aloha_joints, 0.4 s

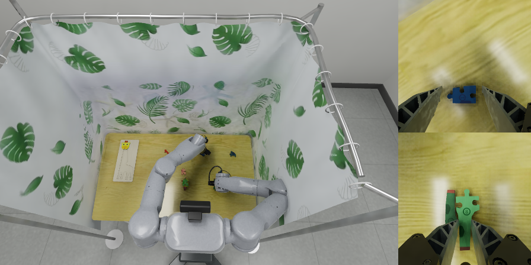R joints -24 -39 -18 -117 130 6 -64, 318 -136 34, 23 -1 -97, -3 -100 1, 15. L joints 17 -92 22 -35 -105 47 7, 555 -29 26, 24 -15 -96, -55 -84 -1, 55. Camera -84 -14 1407, 50 1 -87, 3 -100 0
[0.298, -1.607, 0.390, -0.606, -1.831, 0.821, 0.117, 0.71, -0.421, -0.689, -0.313, -2.033, 2.265, 0.104, -1.115, 0.19]

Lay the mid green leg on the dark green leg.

[0.320, -1.611, 0.396, -0.592, -1.820, 0.801, 0.102, 0.71, -0.434, -0.747, -0.307, -2.004, 2.273, 0.077, -1.131, 0.09]
